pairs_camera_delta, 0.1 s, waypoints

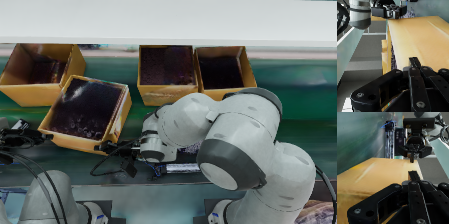R -306 155 821, -99 -1 15, -12 -54 -83, 0. L -517 109 836, 99 -1 17, -14 50 85, 0. Camera 942, 3 -50 -87

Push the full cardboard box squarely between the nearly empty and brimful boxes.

R: position x=-4 y=-6 z=+6 rotation rx=-0.5 ry=-0.6 rz=-1.2 grip=+1 | L: position x=-9 y=+0 z=+5 rotation rx=+0.0 ry=+0.9 rz=+0.7 grip=-1
